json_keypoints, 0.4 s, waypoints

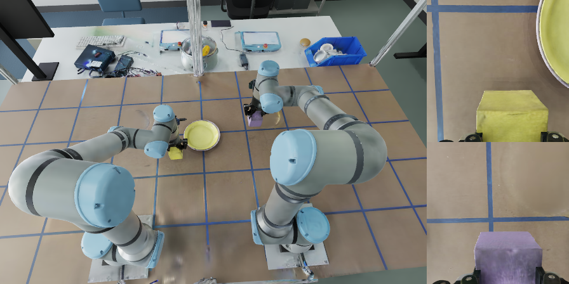R 525 -260 156, 0 0 -100, 1 -100 0, 51. L 404 143 73, 0 0 -100, 2 -100 0, 51. Camera -110 -14 1038, 50 -3 -87, -6 -100 0
{"right": {"points": [524.6, -260.7, 275.8, 524.6, -225.1, 155.9, 525.3, -295.8, 155.7]}, "left": {"points": [404.1, 142.8, 192.9, 404.7, 107.5, 72.8, 403.0, 178.6, 73.0]}}

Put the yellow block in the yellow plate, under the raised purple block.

{"right": {"points": [524.6, -260.6, 275.8, 524.8, -244.9, 155.9, 525.1, -275.9, 155.8]}, "left": {"points": [510.0, 30.4, 216.4, 509.5, 15.2, 96.4, 509.0, 45.9, 96.5]}}
